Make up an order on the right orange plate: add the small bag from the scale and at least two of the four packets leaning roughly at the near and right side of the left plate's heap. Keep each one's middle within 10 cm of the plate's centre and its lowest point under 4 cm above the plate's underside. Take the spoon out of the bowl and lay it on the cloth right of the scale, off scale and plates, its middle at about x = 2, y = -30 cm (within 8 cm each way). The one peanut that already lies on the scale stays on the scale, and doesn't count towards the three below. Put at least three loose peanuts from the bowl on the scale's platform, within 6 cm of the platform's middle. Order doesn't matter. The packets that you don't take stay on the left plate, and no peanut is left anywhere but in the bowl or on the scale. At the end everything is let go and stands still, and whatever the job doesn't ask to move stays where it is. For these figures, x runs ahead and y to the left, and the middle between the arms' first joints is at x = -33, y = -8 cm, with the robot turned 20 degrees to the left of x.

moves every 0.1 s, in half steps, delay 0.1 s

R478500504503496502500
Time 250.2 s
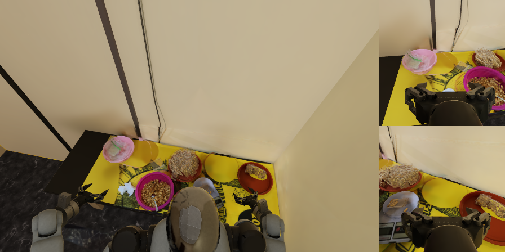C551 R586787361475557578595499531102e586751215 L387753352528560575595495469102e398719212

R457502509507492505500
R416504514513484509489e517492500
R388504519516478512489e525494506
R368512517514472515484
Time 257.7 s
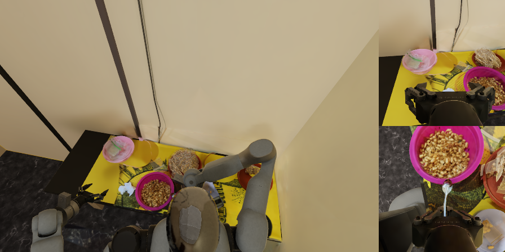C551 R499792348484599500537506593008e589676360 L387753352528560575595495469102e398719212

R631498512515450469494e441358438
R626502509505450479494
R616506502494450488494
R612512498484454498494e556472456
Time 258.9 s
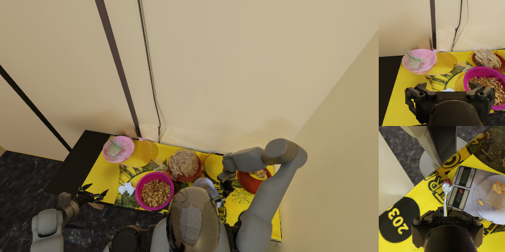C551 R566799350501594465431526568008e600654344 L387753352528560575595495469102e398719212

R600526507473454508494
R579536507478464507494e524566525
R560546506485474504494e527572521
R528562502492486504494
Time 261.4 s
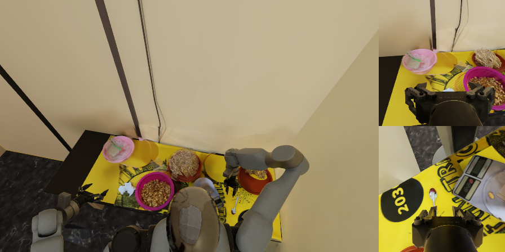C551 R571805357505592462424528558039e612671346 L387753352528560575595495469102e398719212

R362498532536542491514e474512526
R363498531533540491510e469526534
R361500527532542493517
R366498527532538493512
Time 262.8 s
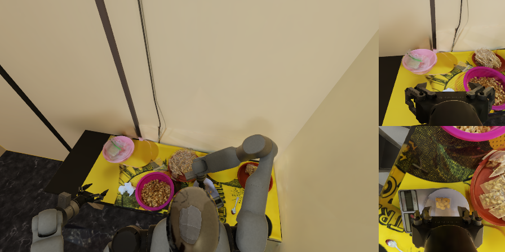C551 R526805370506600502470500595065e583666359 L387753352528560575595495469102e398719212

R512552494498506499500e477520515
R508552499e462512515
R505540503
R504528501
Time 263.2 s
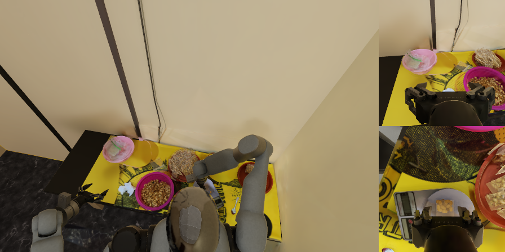C551 R527814369506600501473500596065e579669361 L387753352528560575595495469102e398719212

R500514500500500500460e473492503
R499506502500500500460e468482500
R503502502500500500460
R504502498498500499460
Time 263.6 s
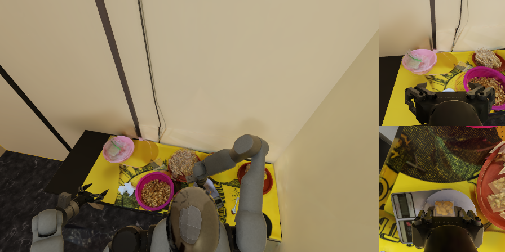C551 R527817370506600502473500596047e575669362 L387753352528560575595495469102e398719212

R504502498498500499460
R504502498498500499460
R504502498
R504502498
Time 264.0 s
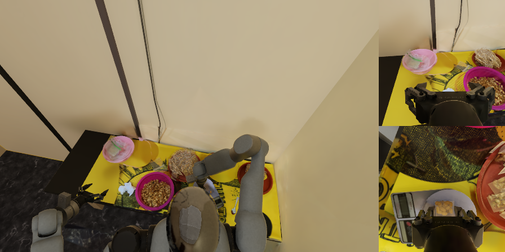C551 R527817370506600501473500596047e575668361 L387753352528560575595495469102e398719212

R504502498
R504502498
R504502498
R504502498
R504502498
R504502498
R504502498
R504484498
R503464500
R524436507501510498490
R547422509501520496490
R589450516500534493490e539442459
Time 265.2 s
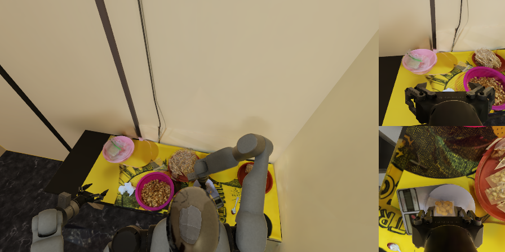C551 R531808370508600500478502597047e578663358 L387753352528560575595495469102e398719212

R618484520500544490490e540464467
R640500523499550487490
R636498525500552490490
R635498527501554488490
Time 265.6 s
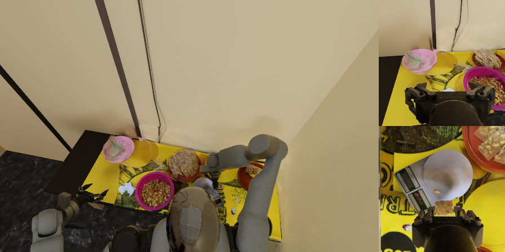C551 R555805373515599495509504600047e588656352 L387753352528560575595495469102e398719212

R635498527499556487490e528492481
R634500529501542491490e517486483
R639498532503526492490
R639498525501522496490
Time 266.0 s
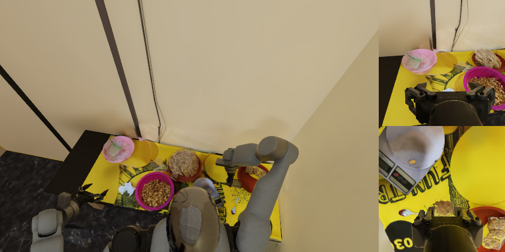C551 R582805377519597489540502591047e595655348 L387753352528560575595495469102e398719212

R636500525501522496490
R619512526501518496490e507510505
R601524523501516496490e496520517
R566546515501508496490
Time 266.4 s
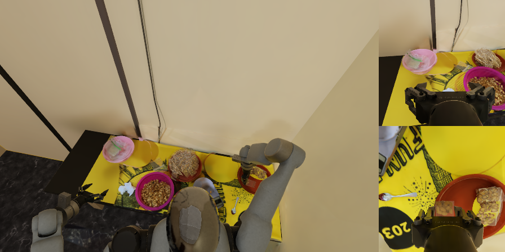C551 R607807381520597486553502585047e601658346 L387753352528560575595495469102e398719212

R530566509
R504566501
R498552503
R495534507e486524520
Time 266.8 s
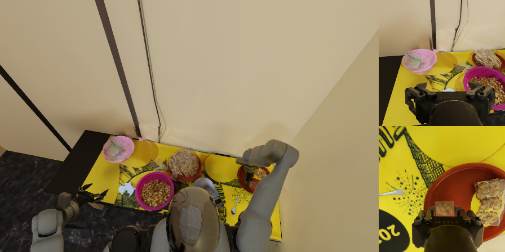C551 R614818382522596485554501584047e601666351 L387753352528560575595495469102e398719212

R497524505e483516517
R501510506500500500514
R499504504500500500514
R498500506502500501512
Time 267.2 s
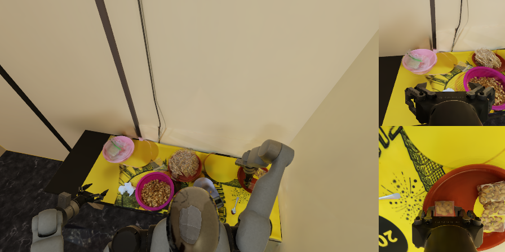C551 R613823382521597485555501584052e599669354 L387753352528560575595495469102e398719212

R497500505
R497500505
R498500503
R498500503
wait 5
R500482500
R500464500
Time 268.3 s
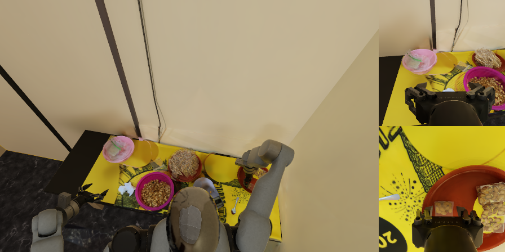C551 R613822382521597486555501584060e599668353 L387753352528560575595495469102e398719212

R490432500
R478410499
R432432513505500503500
R392468517508502506500
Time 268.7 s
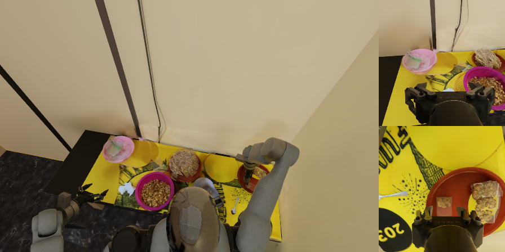C551 R609809384520597487556500583060e597659349 L387753352528560575595495469102e398719212

R369492512507502507500
R370498518507500507500e442488520
R370502518509500509500e432490523
R372504518509500509500
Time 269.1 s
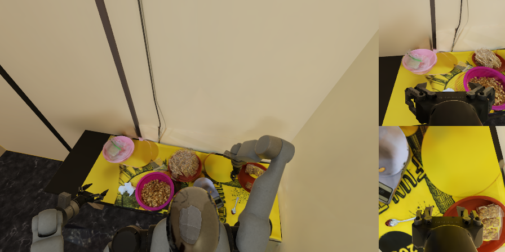C551 R584806389514599493559497581060e591655350 L387753352528560575595495469102e398719212

R375504514514504515495
R374504516521508519495
R371504512522508521483
R370504511522508521486
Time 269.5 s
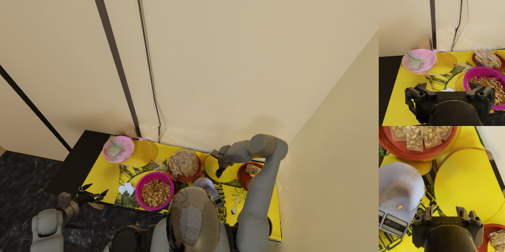C551 R559807394503600506563493577054e586655352 L387753352528560575595495469102e398719212

R371506509519508521491
R369506508519506521500
R375506510521506519500e514550522
R383506506517506517500e520562527
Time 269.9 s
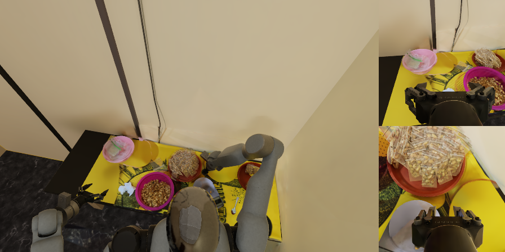C551 R534807399490597524570490571043e584659355 L387753352528560575595495469102e398719212

R410506500511506515500
R435504498507502510500
R469504495e504522508
R489504492e510516503
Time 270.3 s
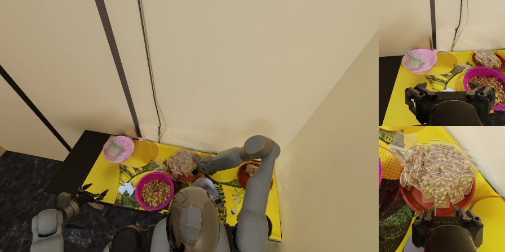C551 R518807401482593533573490568043e586667358 L387753352528560575595495469102e398719212

R499504494
R499504494
R501502496
R501502496
R501502496
hold
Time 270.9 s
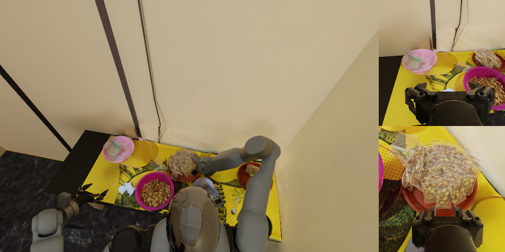C551 R517807401482593533573490568043e587669359 L387753352528560575595495469102e398719212

hold
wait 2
R497514505500502500500
R493526510
R490542517500504500500
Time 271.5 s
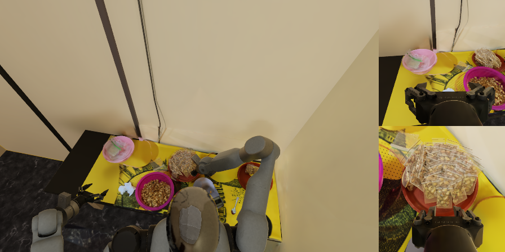C551 R517809401482593532573491567043e587671360 L387753352528560575595495469102e398719212

R488552524e502566521
R491544520e511564515
R492530514
R494518515
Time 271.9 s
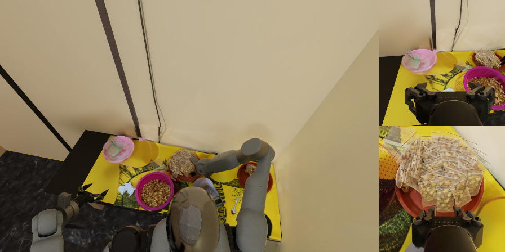C551 R515818403483593532574491567043e586680363 L387753352528560575595495469102e398719212

R495516511
R495510507502500501460e510522503
R495504504502500501460e516520499
R498500503500502500466
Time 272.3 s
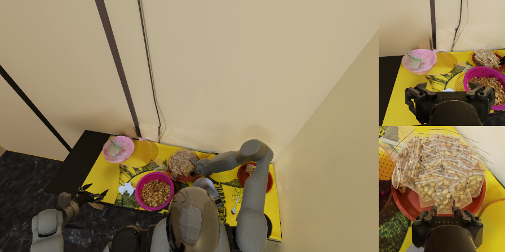C551 R515820405482593533574490567035e587684364 L387753352528560575595495469102e398719212

R498500503500500500466
R498500503500500500466
hold
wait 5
R500480500
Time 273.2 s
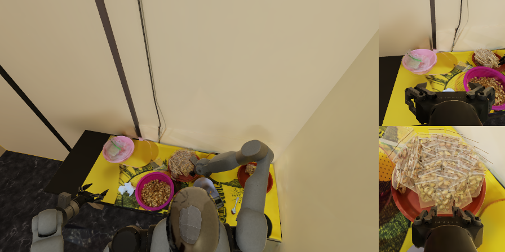C551 R514820405483593533574490566035e588684363 L387753352528560575595495469102e398719212

R500460500
R518426498498498499490
R538408495495498497490e555438460
R582434492488494489490e560444457
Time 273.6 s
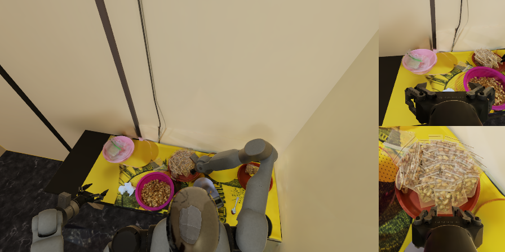C551 R517811405484594531574490567035e591679361 L387753352528560575595495469102e398719212

R615470483482490485490
R639492483479492481490
R641496487479494481490
R640496489478494482490e516462474
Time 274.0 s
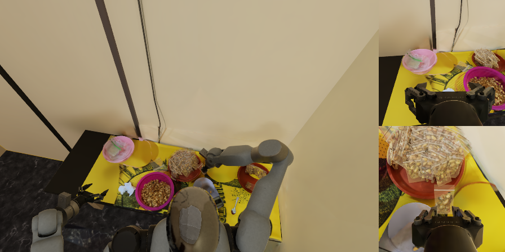C551 R539805401493598517567492574035e600670353 L387753352528560575595495469102e398719212

R640496489478492482490e497456480
R645494490481492479490
R641496487481492479490
R640498486483492483490e481472496
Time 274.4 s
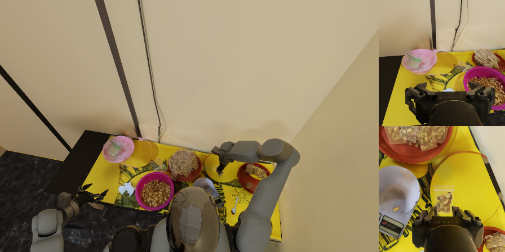C551 R566805398505600501561496579035e601663350 L387753352528560575595495469102e398719212

R641498487484494484490e485478497
R645496485489496485490
R641496485493498490490
R639498481493500493490
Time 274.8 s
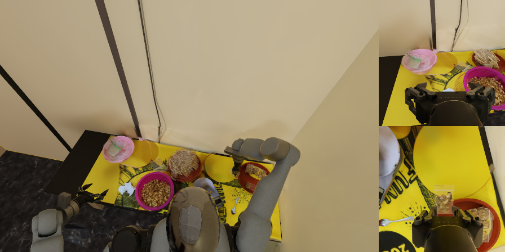C551 R594805395515599492556498583035e599660349 L387753352528560575595495469102e398719212

R640498482493500493490e510500493
R624510485493500493490e506510502
R610518487493498493490
R564546489
